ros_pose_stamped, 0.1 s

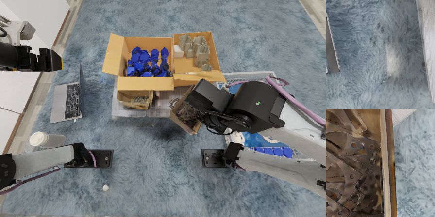R 142 -186 175, 31 -3 -95, -56 -82 -15, 3. L 278 352 300, 47 -2 -88, -2 -100 2, 94. Camera -7 -36 618, 38 1 -93, 0 -100 -1
right_pose: {position: {x: 0.1416, y: -0.1857, z: 0.1753}, orientation: {x: -0.941, y: 0.301, z: -0.153, w: 0.031}}
right_gripper: {position: 0.0034}
left_pose: {position: {x: 0.2782, y: 0.3524, z: 0.2999}, orientation: {x: 0.970, y: -0.006, z: 0.242, w: 0.009}}
left_gripper: {position: 0.0944}

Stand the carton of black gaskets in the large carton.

right_pose: {position: {x: 0.1492, y: -0.1850, z: 0.2440}, orientation: {x: -0.963, y: 0.204, z: -0.162, w: 0.073}}
right_gripper: {position: 0.0014}
